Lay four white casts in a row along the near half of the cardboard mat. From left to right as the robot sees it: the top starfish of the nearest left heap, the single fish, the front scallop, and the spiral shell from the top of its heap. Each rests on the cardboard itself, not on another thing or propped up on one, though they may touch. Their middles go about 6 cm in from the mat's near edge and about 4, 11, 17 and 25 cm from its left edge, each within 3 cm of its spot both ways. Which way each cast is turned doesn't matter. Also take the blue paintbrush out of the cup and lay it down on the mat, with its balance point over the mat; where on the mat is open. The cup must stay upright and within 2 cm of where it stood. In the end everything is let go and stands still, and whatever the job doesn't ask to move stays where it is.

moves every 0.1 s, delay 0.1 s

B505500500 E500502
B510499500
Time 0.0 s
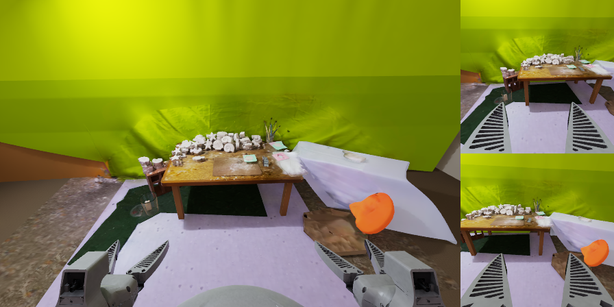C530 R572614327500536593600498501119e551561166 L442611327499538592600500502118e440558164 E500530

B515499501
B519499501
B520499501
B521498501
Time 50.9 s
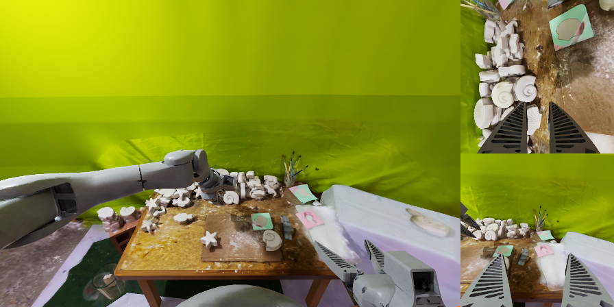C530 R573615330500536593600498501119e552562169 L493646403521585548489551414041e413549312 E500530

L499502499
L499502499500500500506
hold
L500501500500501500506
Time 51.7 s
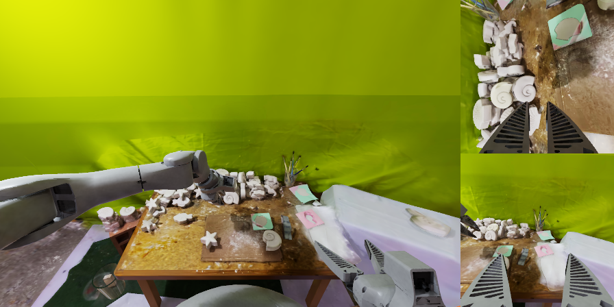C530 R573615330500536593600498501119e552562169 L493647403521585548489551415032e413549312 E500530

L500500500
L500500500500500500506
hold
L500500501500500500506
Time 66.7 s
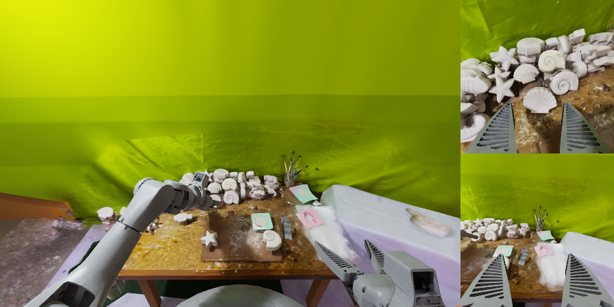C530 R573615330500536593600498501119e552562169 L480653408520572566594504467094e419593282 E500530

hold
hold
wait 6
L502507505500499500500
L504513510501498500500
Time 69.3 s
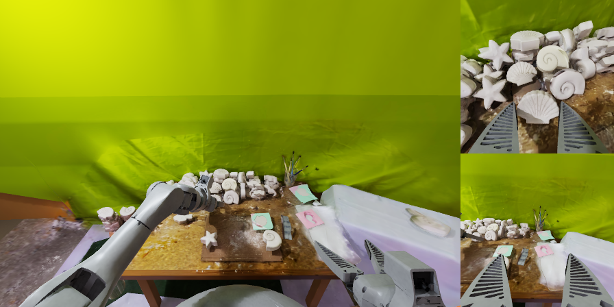C530 R573615330500536593600498501119e552562169 L483660415519572567595504468082e421591287 E500530

L500495495
L501489490
L501484486
L502480481
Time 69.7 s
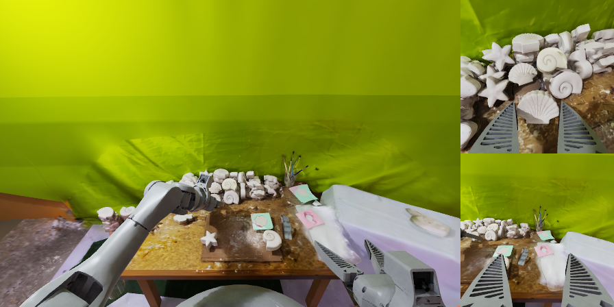C530 R573615330500536593600498501119e552562169 L482656412519572567595505469082e420592285 E500530

L502478477
L504487484
L504497493e497499499
L503500498e496497502
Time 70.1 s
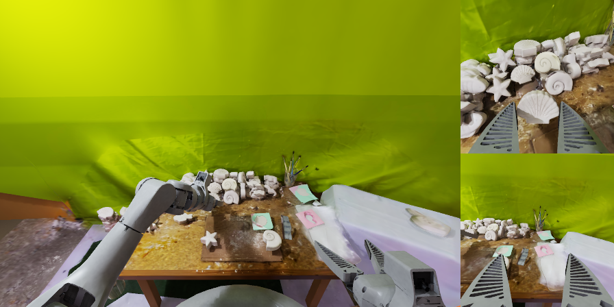C530 R573615330500536593600498501119e552562169 L482650405519572567595504468082e419594282 E500530

hold
L501499501
L502499501
L502499501
hold
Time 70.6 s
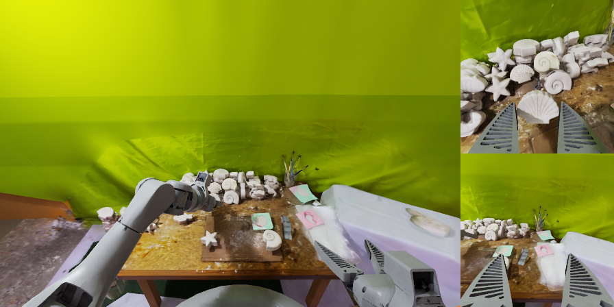C530 R573615330500536593600498501119e552562169 L482650406519572567595505468082e418593282 E500530

hold
hold
hold
L508499491500505500500
L517498482500510500500
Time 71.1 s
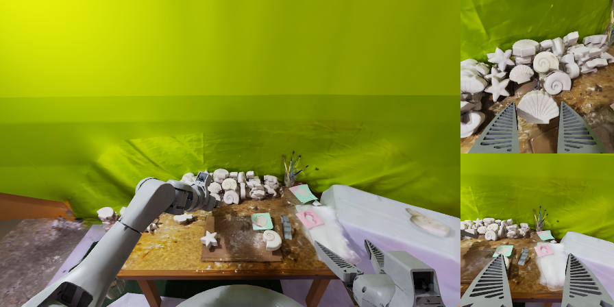C530 R573615330500536593600498501119e552562169 L484650405521572566594504466082e417592282 E500530

L522497476500513500500
L523498473500514500500
L520498476500512501500
L520498476500512501500e479482502
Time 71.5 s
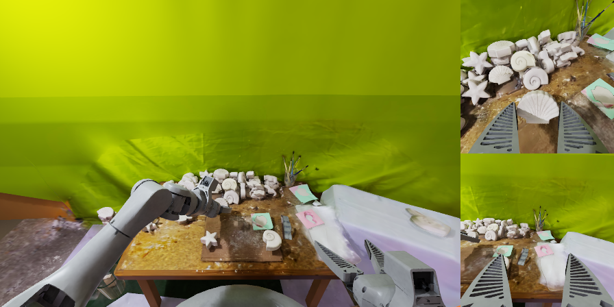C530 R573615330500536593600498501119e552562169 L495649393534572560585504447082e410587281 E500530

L523497474500514500500e478478504
L514493483502512501500
L517493481502513500500
L521494477501514500500
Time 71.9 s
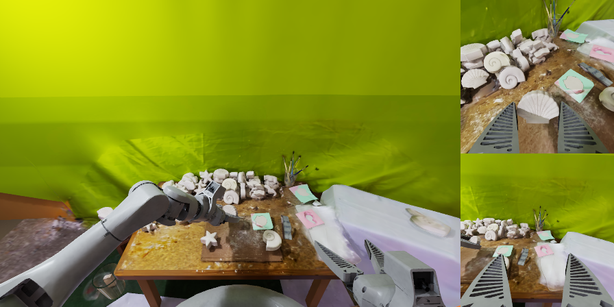C530 R573615330500536593600498501119e552562169 L503649384544572554575504434082e405582282 E500530

L518495481501512501500
L519494481501512501500
L522494478501514500500
L520494480501513500500
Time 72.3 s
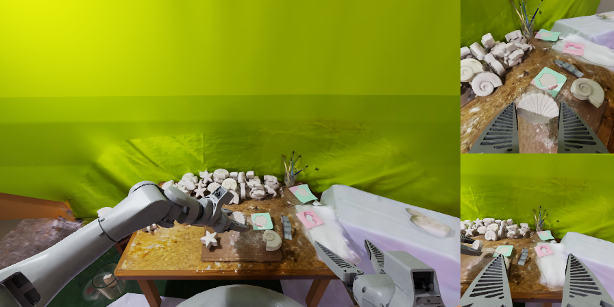C530 R573615330500536593600498501119e552562169 L513648373553572544561503421082e402578285 E500530

L518499482501512500500
L519504482501511500500
L517505484501510500500
L510503492501506500500
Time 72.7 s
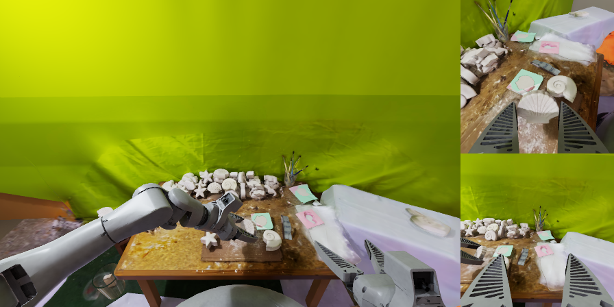C530 R573615330500536593600498501119e552562169 L521650365560572535547504412082e402575287 E500530

L503507499
L500512501
L500513499
L501512498
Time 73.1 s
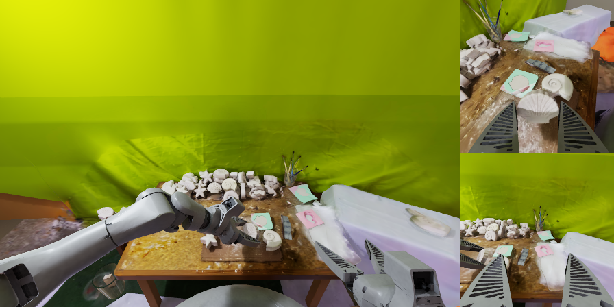C530 R573615330500536593600498501119e552562169 L521653365560572535546505411082e402575287 E500530

L501510498
L501508498
L501506498
L501506498
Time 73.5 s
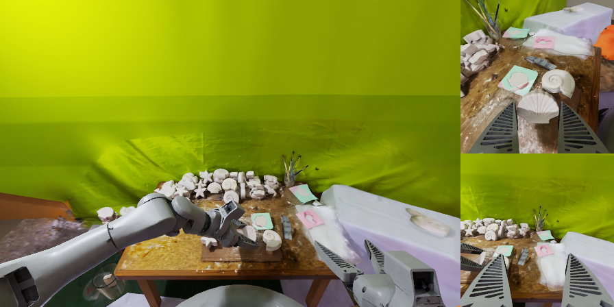C530 R573615330500536593600498501119e552562169 L521656365560572535546505411082e403576287 E500530

L501506498500501500500
L501507498
L501505499
L501503499500501500514
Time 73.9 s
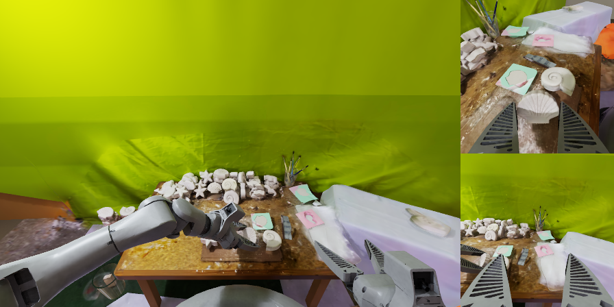C530 R573615330500536593600498501119e552562169 L521658365560572534545505411082e403576287 E500530

L501501499500501500513
L500500500500500500508
hold
hold
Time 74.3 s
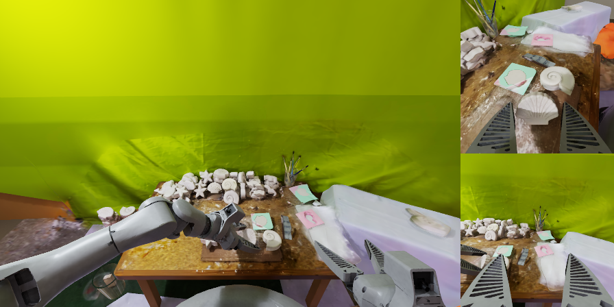C530 R573615330500536593600498501119e552562169 L521658364561572534545504411092e402575287 E500530

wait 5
L495487497
L489474494
L474470497499501502495
L462473500498502504495
L460483510498502505492
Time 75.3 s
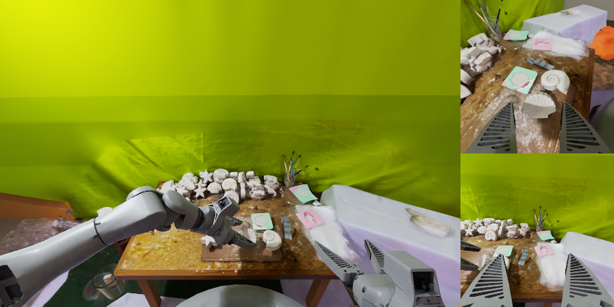C530 R573615330500536593600498501119e552562169 L513647363560573532543504410088e397570286 E500530

L463494514498502505492
L463499517498502505492
L474499513499501503492
L474498514500501503492e497490502
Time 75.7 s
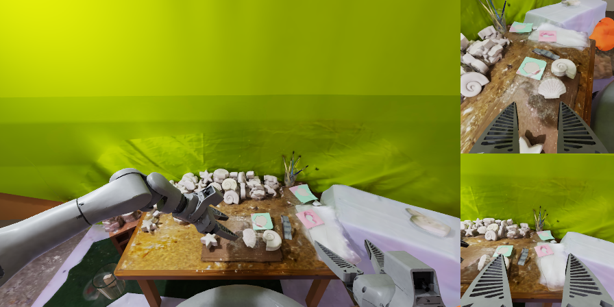C530 R573615330500536593600498501119e552562169 L500646368556578528541504409076e393561287 E500530

L469500513499502504492
L465499517498502505494
L475498513499501503500
L475495515499501503500
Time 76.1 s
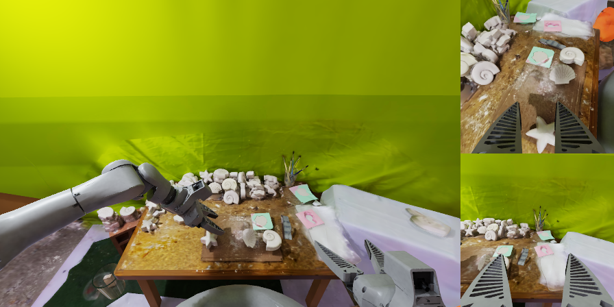C530 R573615330500536593600498501119e552562169 L489646373553581525538504408067e393557288 E500530

L469499514498502504500
L465497519499502505500
L475497514499502503500
L475496514499502503500
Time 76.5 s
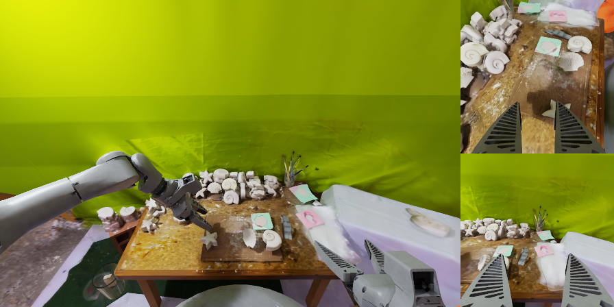C530 R573615330500536593600498501119e552562169 L478647377549585521535503406067e393552291 E500530

L470498514499502504500
L466496517499502504500
L477497513499501503500
L477498514499501503500
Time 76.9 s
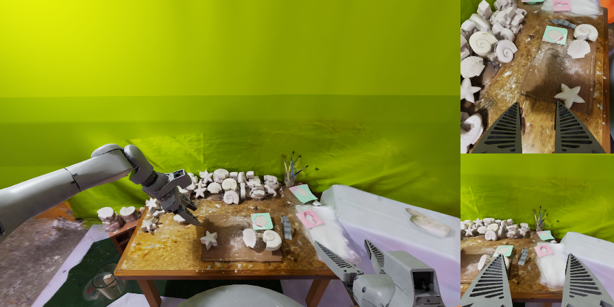C530 R573615330500536593600498501119e552562169 L466647382544588518533503406067e394549294 E500530

L472501513498502503500
L469500516499502503500
L477499513
L484503510500501501500
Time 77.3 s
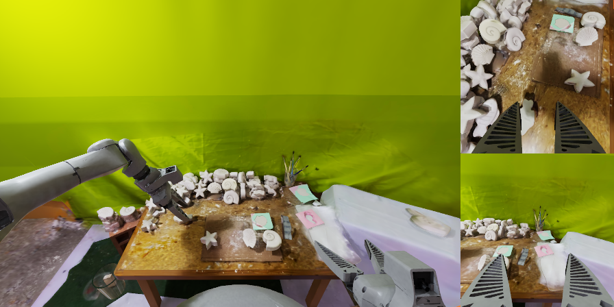C530 R573615330500536593600498501119e552562169 L455647387541590515531502405067e395547297 E500530

L486507507
L488507505
L490505504
L492505503e504493506
